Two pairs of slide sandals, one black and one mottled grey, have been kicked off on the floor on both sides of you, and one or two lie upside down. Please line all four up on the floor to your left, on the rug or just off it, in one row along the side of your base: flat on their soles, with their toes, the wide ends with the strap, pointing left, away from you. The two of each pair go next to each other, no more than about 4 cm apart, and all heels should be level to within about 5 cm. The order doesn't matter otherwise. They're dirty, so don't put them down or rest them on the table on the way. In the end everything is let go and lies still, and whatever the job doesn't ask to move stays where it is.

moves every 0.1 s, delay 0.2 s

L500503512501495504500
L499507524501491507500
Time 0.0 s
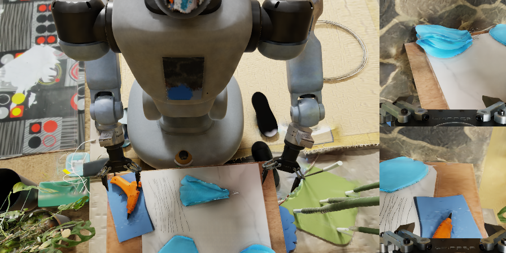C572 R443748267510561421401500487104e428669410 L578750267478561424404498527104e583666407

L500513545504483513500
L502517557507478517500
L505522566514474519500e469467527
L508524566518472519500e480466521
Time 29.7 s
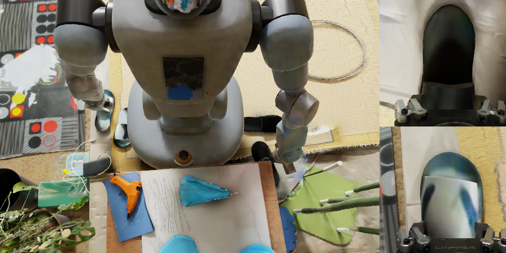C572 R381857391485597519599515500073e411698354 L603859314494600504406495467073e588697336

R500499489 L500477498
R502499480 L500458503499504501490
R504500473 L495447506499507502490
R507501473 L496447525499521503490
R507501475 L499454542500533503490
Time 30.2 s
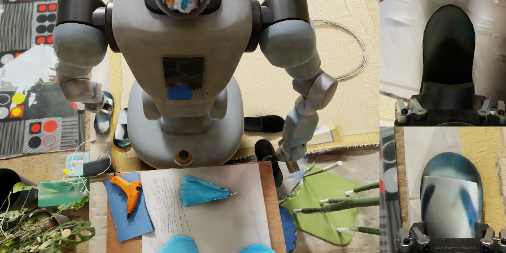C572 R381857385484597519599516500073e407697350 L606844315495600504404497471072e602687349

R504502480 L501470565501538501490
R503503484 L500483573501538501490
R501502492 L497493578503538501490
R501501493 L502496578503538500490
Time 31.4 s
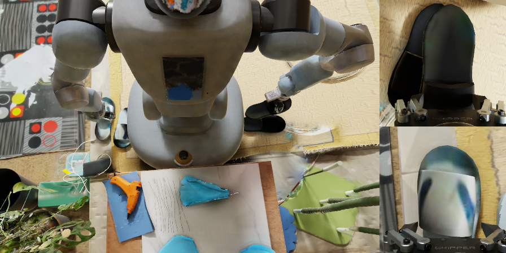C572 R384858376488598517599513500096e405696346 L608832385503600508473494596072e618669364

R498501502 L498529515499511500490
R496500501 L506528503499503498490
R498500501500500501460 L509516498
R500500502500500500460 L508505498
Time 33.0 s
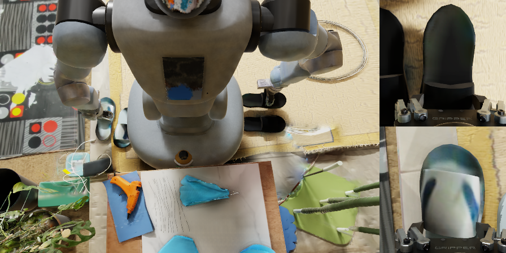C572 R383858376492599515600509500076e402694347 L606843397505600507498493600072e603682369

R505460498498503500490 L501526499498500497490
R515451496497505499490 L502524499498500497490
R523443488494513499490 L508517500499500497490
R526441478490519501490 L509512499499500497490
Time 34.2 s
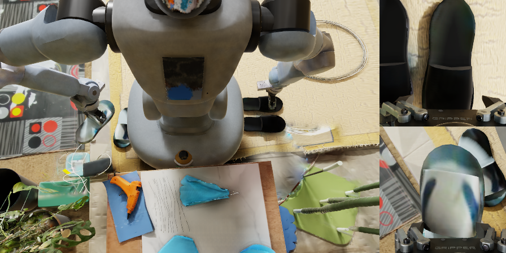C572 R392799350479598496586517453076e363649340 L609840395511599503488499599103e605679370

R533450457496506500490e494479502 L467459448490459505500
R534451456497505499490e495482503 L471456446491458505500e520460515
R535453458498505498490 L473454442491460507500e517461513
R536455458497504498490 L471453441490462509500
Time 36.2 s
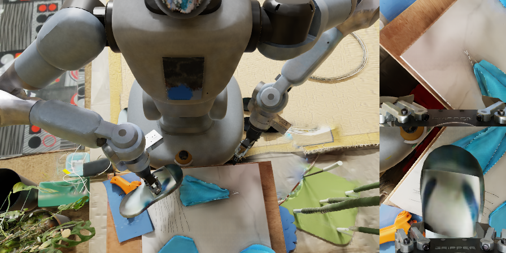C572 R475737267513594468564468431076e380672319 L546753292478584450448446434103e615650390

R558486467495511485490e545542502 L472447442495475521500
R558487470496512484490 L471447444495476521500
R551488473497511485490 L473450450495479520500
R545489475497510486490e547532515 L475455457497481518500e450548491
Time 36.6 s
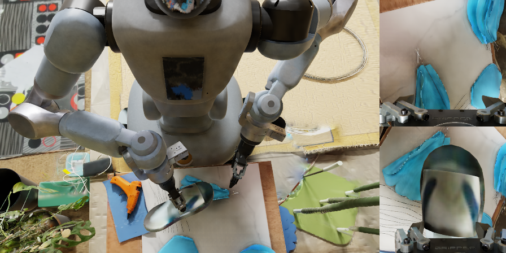C572 R499731253527587458544450426076e396687318 L533734271475574437491434426103e600667394

R534492481498508490490e543529522 L482466468498486514500e457538490
R526496489500506492490 L485472474497489511500
R512498493500503496490 L494487488499494505500
R503499497e508505506 L497494496
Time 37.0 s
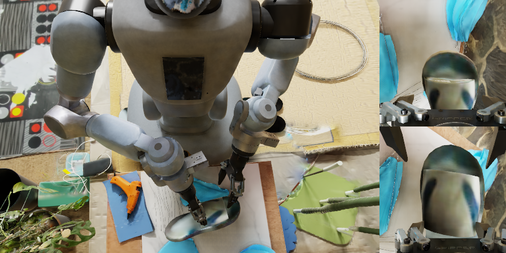C572 R513728246534581452529442424076e410696321 L526721259474567430518433429103e585681391

Re505503506 L501500500
hold
hold
hold
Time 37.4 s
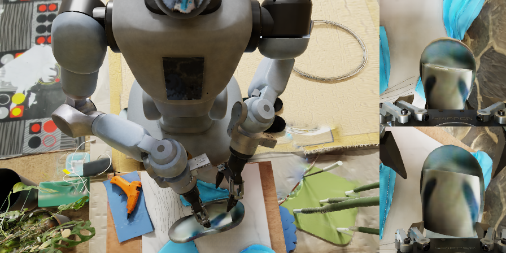C572 R515727245535580452526442423076e414698323 L525718257474566429522433430103e582685389

L498509491
L495517483
L493521479
L492520479
L493516483
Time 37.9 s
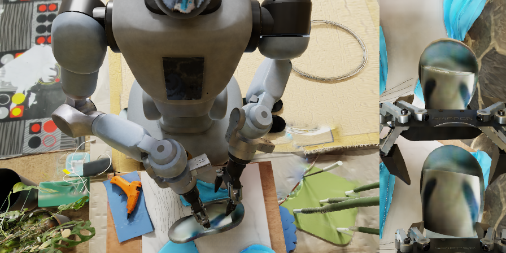C572 R514727245535580452526442423076e414698323 L523723252475566429523433430103e580688386

L494512487
L497507493500501501460
L498503496500501501460
L501501498500500500460
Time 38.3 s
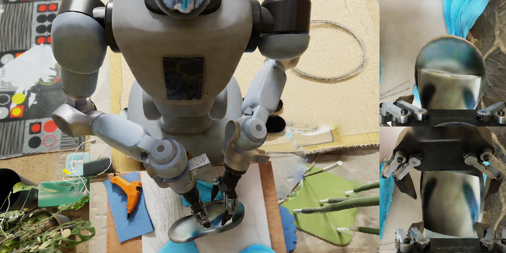C572 R514727245535580452526442423076e414698323 L521728247474566429523433430099e578692381

L501501499500500500460
L501501500500499500460
L501501500500499499460
L501501500
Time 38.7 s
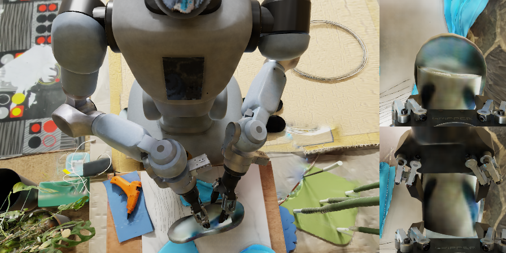C572 R514727245535580451526442423076e414698323 L521728246474565429523433429079e577692380

hold
hold
hold
R500500501500500500528
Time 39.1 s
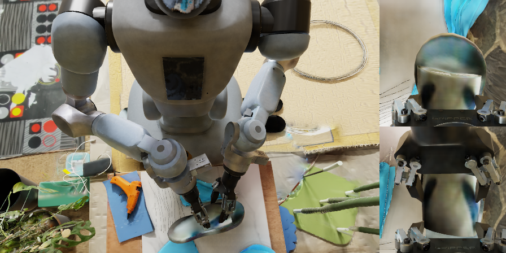C572 R514727245535580451526442423076e414698323 L521728246474566429523433430079e577692381

R500499501500500500528
R495490507500500500525e510507516
R489482511500501501509e511508522 L499498499
R480479525503501499500 L506501509501502500490
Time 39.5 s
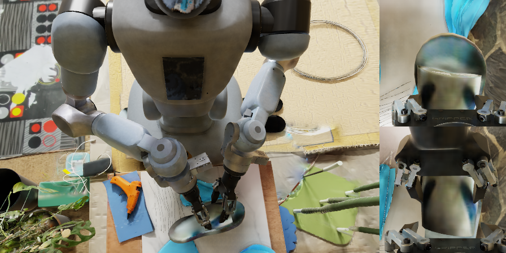C572 R514726246536580451527442423098e414698324 L521729246475566429523433429079e578692381

R470480533505500498500 L513504520502504500490
R458501539509500498500e472492547 L527509536505506498490
R453520542512500498500e468487560 L534512546506507497490
R449533545514502499500 L541514554508508496490
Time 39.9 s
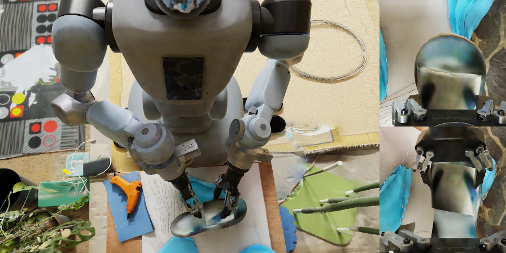C572 R504720258538582458526447419103e408697337 L526731253471568433519435426079e584685387

R448533542513503501500 L544516560510509496490
R450534544514504501500 L547517560510508494490
R450535544514505502500 L548518559510508494490
R450536545514506503500 L547519559512508494490
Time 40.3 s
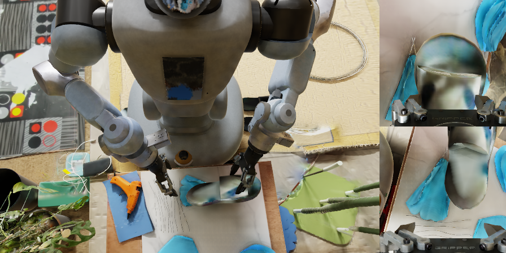C572 R485733277539589474523464410103e395688359 L542737275468577445506444417078e596664399

R451537545513507503500 L551521558512507493490
R451539545513508503500 L551524556512506493490
R451541546514509504500 L552526555513505493490
R450542545514511504500 L554528551513503493490
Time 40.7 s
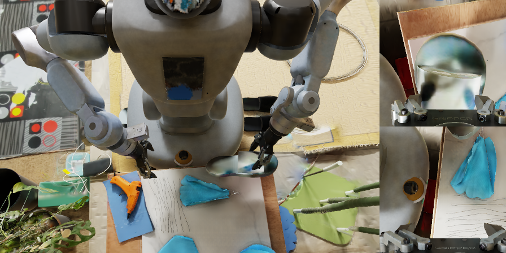C572 R467746295535593488515481403103e387674376 L560744297469587461493457410078e602645407

R450543544513512503500 L554530548512502493490
R449545542513514503500 L555535543511501492490
R449547540512515503500 L556539538511499492490
R448548537511517502500 L553546530509496493490
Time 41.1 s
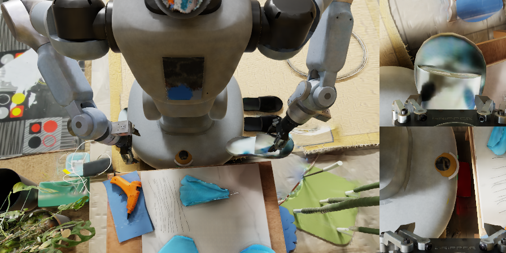C572 R450762312532595499499500400103e386663388 L581756315477594477486473405078e604637407

R447549537510519502500 L550552525508495494490
R447550536509522502500 L541559523508494496490
R449551537508523502500 L535564521507493496490
R450553537507526502500e520506513 L521568521507493498490e494545484
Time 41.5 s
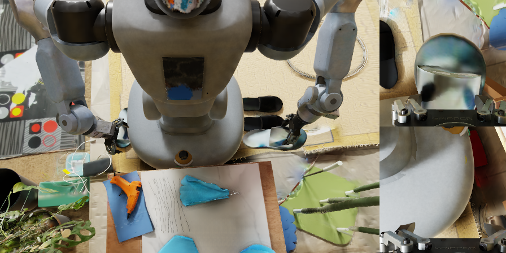C572 R432780325532595503473512405103e392660397 L600776326486598487490485402078e606643403

R452553538506528502500e522510510 L512571522507494499490
R457556541506532502500 L502572522507494501490
R464558541505535502500 L499572522507495502490
R474559541504538503500 L498566516505496502490
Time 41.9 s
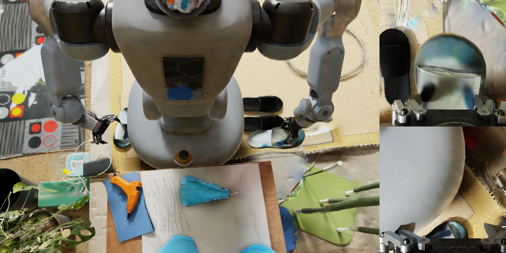C572 R417798336532595498442518420103e401663402 L606800333489599494497493400078e605658397

R480559542504539504500 L499560511504497501490
R490557540503540503500 L499546506
R494554537503540504500 L500535503
R498552531503534503500e526526483 L501518502
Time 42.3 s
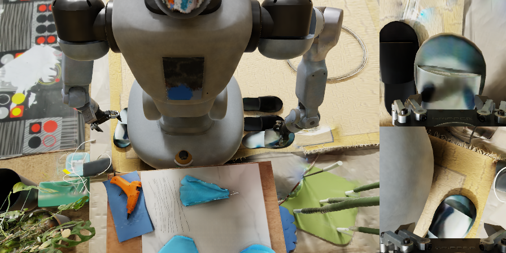C572 R408823352523596484407517469103e420675402 L605827338487599499502499400078e599675387

R501550525502527503500e513526476 L500506502
R499541516502513502500
R503534511502504500500
R498518503
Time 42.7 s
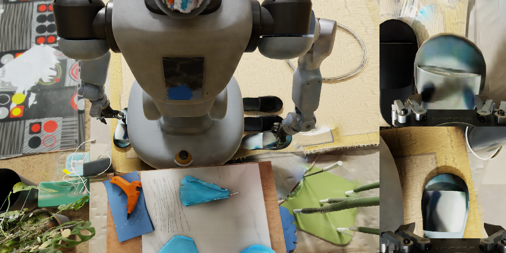C572 R408840360512597479401514504103e429684397 L605831338487599499503500400078e597680383

R498506503
R498501504
R498501504
R498501504
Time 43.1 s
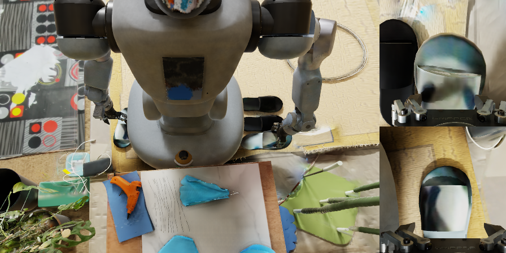C572 R409846361512597480401514507103e429688391 L605831338487599499503500400078e597680383

R498501502
hold
hold
hold
